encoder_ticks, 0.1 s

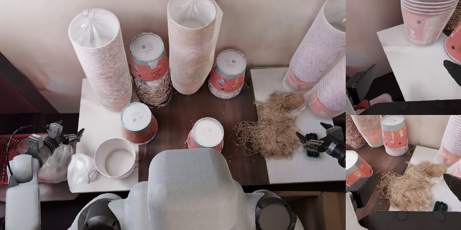R joints -130 53 109 120 50 -34 -54, 295 -460 291, 75 29 -59, 34 -94 -3, 100. L joints 106 -40 -67 -105 -40 24 38, 407 443 131, 72 -33 -61, -40 -92 2, 100. Camera -45 26 1333, 37 0 -93, -4 -100 -1
568,2654,3285,3413,2618,1656,1437,100,3249,1594,1284,852,1593,2317,2484,100

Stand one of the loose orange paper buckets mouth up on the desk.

568,2654,3285,3413,2618,1656,1437,100,3246,1602,1288,852,1592,2316,2490,100
